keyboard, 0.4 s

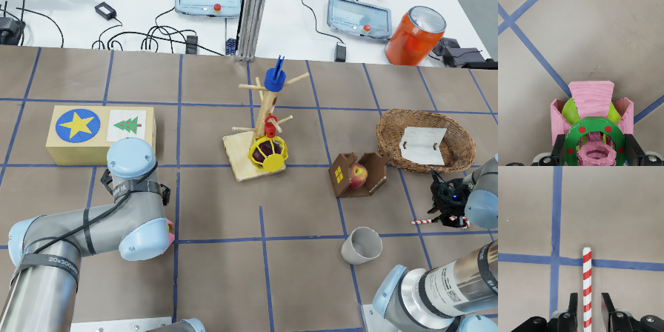R 686 904 406, 0 100 0, -14 0 99, 25. L -124 835 310, 1 100 -1, 55 0 84, 56. Camera 954, 12 86 50, 99 -14 0

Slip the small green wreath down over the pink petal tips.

L> f3 s1 z10
